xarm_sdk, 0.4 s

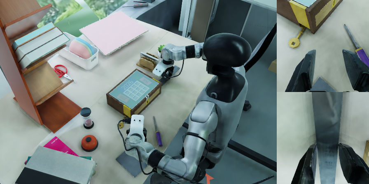R 317 -171 19, -1 4 -100, 100 -8 -1, 33. L 226 189 71, 40 -71 -58, -87 -49 0, 41. Camera -129 679 1012, 38 -52 -76, -81 -59 0
right.set_servo_cartesian([316.8, -171.3, 19.3, -179.4, -2.1, 85.4])
right.set_gripper_position(336)
left.set_servo_cartesian([225.8, 189.4, 70.8, -179.9, -54.7, -60.6])
left.set_gripper_position(411)

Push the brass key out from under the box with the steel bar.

right.set_servo_cartesian([314.6, -145.9, 19.3, -179.2, -3.9, 86.9])
right.set_gripper_position(0)
left.set_servo_cartesian([217.6, 181.9, 66.1, -167.9, -51.2, -80.5])
left.set_gripper_position(325)
